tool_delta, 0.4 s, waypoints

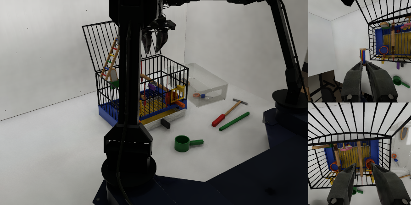R -6 426 1140, -12 98 17, 85 1 52, 34. L -102 335 977, -52 85 -3, 75 47 47, 6. Camera 668, 0 50 87, 100 0 0

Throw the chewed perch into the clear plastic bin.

R486437502500504494499 L467464515486494496494
